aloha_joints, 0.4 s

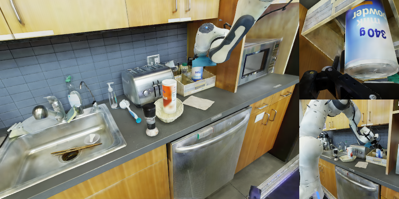R joints 0 25 -12 -108 -55 164 76, 742 -149 168, 53 -40 -75, 60 80 0, 87. Camera -13 612 450, 81 -38 -44, -47 -88 -10
[-0.009, 0.434, -0.208, -1.881, -0.963, 2.867, 1.330, 1.00]

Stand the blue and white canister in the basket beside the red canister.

[-0.009, 0.435, -0.208, -1.880, -0.963, 2.867, 1.330, 0.54]
